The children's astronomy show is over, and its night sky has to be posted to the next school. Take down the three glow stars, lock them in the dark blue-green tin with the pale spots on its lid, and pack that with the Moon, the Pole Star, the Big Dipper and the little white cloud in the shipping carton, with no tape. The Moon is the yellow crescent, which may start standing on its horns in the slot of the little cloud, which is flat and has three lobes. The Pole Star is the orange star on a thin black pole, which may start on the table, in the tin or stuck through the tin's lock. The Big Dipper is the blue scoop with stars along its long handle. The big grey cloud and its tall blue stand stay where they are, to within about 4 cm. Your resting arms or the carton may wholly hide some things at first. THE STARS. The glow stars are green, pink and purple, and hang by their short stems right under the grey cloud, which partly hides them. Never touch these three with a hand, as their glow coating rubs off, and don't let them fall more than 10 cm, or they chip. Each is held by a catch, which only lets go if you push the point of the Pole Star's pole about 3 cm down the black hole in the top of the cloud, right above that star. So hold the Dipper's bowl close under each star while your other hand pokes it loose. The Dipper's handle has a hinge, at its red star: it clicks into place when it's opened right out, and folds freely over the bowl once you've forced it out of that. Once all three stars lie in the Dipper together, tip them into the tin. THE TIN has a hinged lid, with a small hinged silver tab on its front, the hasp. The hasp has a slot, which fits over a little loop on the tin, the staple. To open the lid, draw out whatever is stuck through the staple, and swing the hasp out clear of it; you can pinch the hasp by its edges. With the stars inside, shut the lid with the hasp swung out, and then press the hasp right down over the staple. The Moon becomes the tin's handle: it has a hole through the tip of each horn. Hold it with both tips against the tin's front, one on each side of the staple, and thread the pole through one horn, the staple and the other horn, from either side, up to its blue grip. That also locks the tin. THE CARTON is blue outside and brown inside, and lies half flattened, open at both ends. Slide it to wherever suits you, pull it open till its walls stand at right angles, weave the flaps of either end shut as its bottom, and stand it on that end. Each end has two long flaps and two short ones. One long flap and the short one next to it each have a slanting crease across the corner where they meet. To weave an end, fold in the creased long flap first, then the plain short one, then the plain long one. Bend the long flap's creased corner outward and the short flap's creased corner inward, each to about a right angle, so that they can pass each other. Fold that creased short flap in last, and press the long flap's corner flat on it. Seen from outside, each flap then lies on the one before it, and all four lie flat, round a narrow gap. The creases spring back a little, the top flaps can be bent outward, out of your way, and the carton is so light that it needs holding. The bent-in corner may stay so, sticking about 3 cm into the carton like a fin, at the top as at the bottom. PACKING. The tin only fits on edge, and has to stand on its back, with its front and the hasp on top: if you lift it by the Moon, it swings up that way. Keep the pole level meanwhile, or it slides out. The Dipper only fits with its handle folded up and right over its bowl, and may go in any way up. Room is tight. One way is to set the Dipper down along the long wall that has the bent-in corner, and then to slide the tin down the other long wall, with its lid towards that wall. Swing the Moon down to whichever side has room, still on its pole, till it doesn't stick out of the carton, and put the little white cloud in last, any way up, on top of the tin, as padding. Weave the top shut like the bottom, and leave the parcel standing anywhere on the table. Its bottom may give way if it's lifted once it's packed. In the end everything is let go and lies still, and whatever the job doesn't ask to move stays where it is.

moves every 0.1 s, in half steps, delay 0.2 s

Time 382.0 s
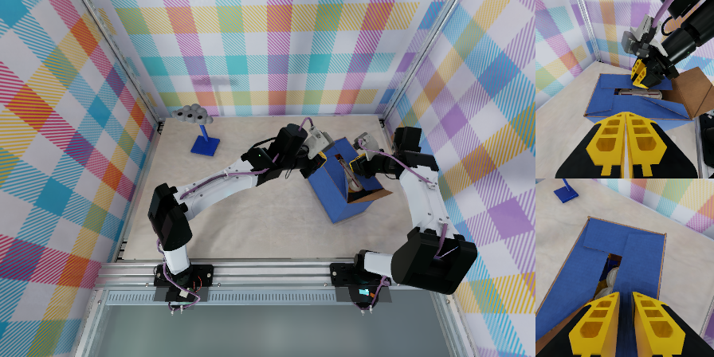C560 R574664359459572556580498560015 L545644347581544539543501410000

R524492503493498500500 L501526422499490498500
R529488507493498500500 L506522423501488497500
R532484512 L513518426501488497500
R533478517 L526524432501488497500
R534474523503498501500 L538528441499488498500
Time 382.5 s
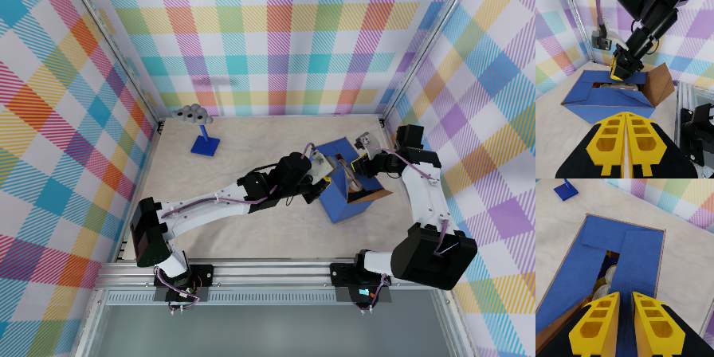C560 R576664359459574553580501561015 L546646330581543540544500410000

R535468527507498500500 L547534444500488500500
R526468524509498499500 L536538468499490503500
R517474522512496499500 L543546474499492506500
R511480519512496499500 L546542479498492504500
R512484521512496499500 L551536475499494503500
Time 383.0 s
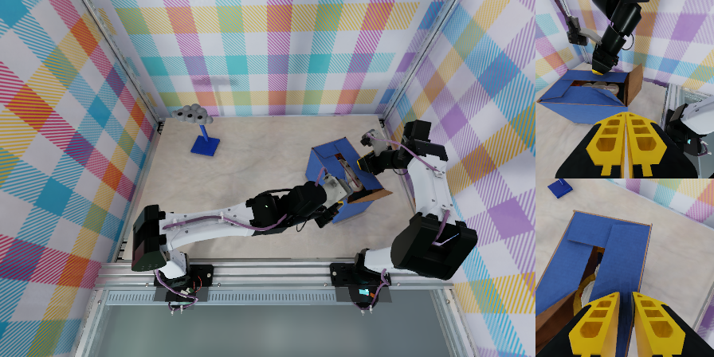C560 R581664360460576551581503559015 L552648314581542541546500411000

R512486521512496499500 L549534472
R512488521512496499500 L544532475
R513490523513498501500 L536530485
R513490523513498501500 L530528492
R512496521512498499500 L525528495501498502500
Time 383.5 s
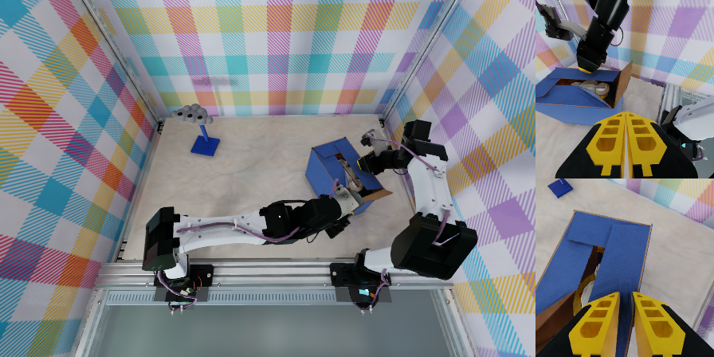C560 R581664360460576551580502559015 L558650309580542542547500412000

R509502518510498501500 L521528495501500504500
R508508516508498502500 L519528497
R508512512506498501500 L519530497501502504500
R509512511506498501500 L518532495501504504500
R509512511 L518534495501504504500
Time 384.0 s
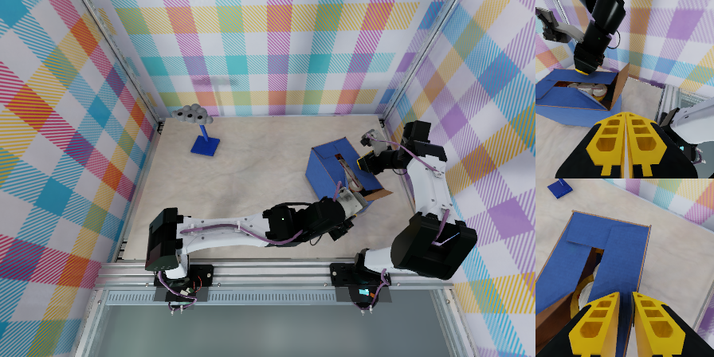C560 R581664361460575552580502560015 L559649308580542543547500412000

R509512511 L518534495501504504500
R509512511 L517534496500504507500
R510512508 L517536496500504507500
R510512508 L514532496500502507500
R510512508 L511518495
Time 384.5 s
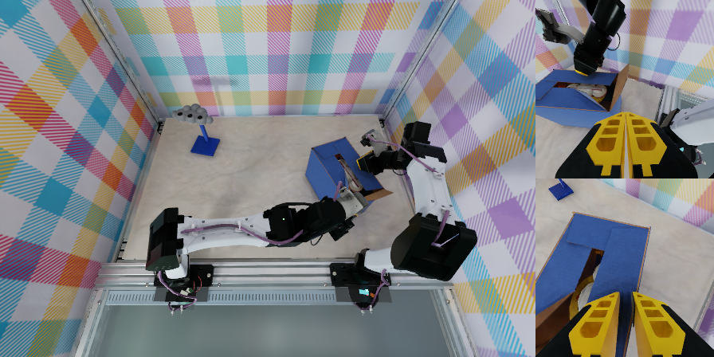C560 R581664361459574553580501560015 L560651308580542543547500412000

R510512508 L507504496
R510512508 L503494498
R510512508 L503492501
R510512508 L501494502
R510512508
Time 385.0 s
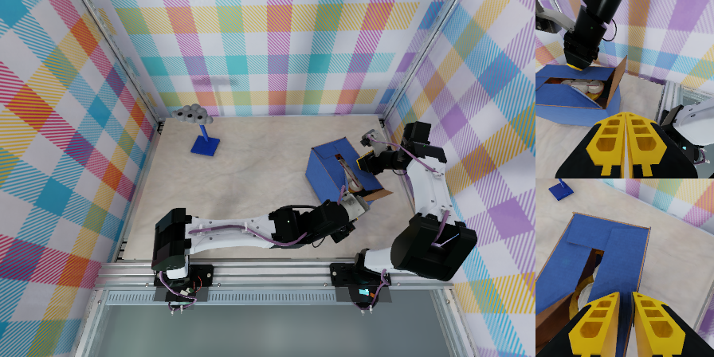C560 R581664361459574553580501560015 L562654307579544542547501412000

R510512508
R510512508
R510512508502498499484 L518510505
R510512508502498499484 L537518512499498498500
R510512508 L551528514
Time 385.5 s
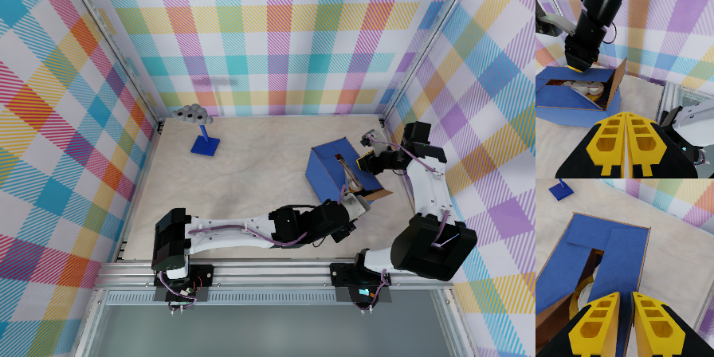C560 R581664361459574553580501560009 L562653307580543542546501411000

R509512506 L553534518500496500500
R509512506 L550534517
R509512506 L551528519500494500500
R508512504 L527510523500494500500
R508512504 L506496527500492500500
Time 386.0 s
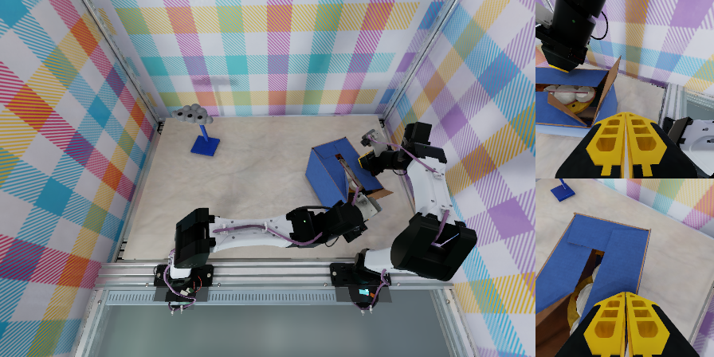C560 R581664362458573554579500561000 L572659309579544542546501411000

R508512504 L487488531498490501500
R508512504 L483482536499490503500
R508512504 L480484542499488503500
R508512504 L476488547499486506500
R508512504 L479496548499486506500
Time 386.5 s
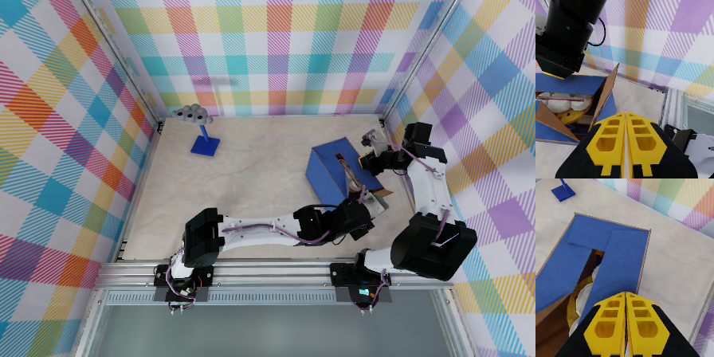C560 R581664362458573554579500561000 L576657312580541543548500412000

R507512503 L480500549499484506500
R507512503 L484508552497482507500
R507512503 L485516553498482508500
R508512504 L486526555498480508500
R508512504 L486534555497480509500
